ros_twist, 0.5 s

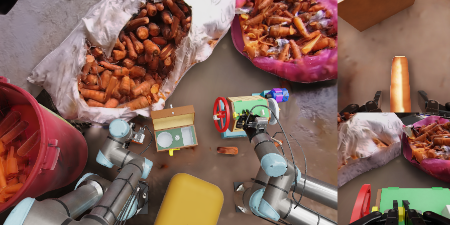R 380 -242 236, 77 5 -64, 6 -100 0, 11. L 305 298 16, 0 0 -100, -95 32 0, 63. Camera 136 112 1256, 24 -1 -97, -2 -100 1

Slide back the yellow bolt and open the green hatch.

right_twist: {linear: {x: 0.006, y: -0.020, z: 0.006}, angular: {x: 0.00, y: 0.09, z: 0.00}}
right_gripper: {position: 0.000}
left_twist: {linear: {x: 0.000, y: 0.000, z: 0.000}, angular: {x: 0.00, y: 0.00, z: 0.00}}
left_gripper: {position: 0.063}
